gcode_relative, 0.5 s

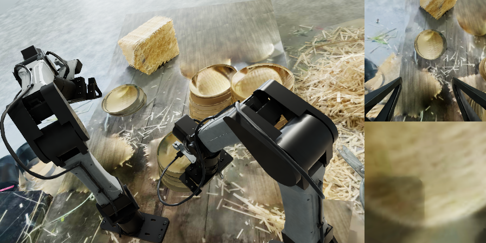R 173 64 18, 17 30 -94, 88 -48 0, 98. L 285 465 218, 57 16 -81, 28 -96 1, 98. Camera -244 -216 702, 61 42 -67, 32 -91 -27

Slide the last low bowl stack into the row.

T1 G91 G1 X23.9 Y60.4 Z-1.5 A6.9 B-4.3 C-9.3 S98.2
